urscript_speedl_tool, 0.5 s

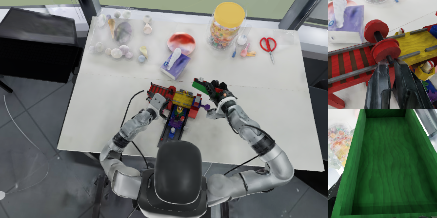R 202 720 397, -25 35 90, -86 -51 -4, 69. L 28 870 407, 59 37 72, 77 1 -64, 7. Camera 993, 2 92 39, 100 -2 0

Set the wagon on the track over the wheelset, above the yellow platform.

speedl(in_tool([0.000, 0.000, 0.000, 0.00, 0.00, 0.00]), a=5) # right
rq_move(97) # right
speedl(in_tool([-0.006, 0.000, 0.002, 0.03, -0.01, -0.01]), a=5) # left
rq_move(255) # left
